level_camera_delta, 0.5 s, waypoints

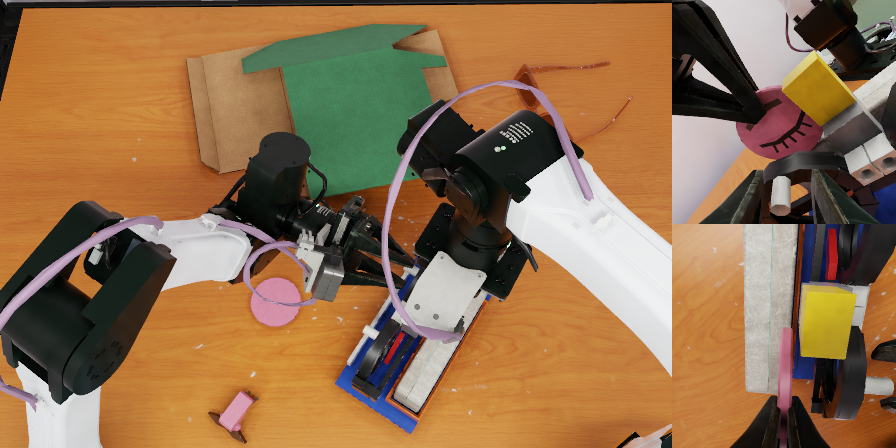R 123 694 226, -2 100 -9, -85 3 52, 6. L 61 724 251, 89 6 -46, -36 71 -61, 26. Camera 850, -2 92 40, 100 2 0

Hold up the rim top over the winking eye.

R493496510503503503494 L503504507501495502500
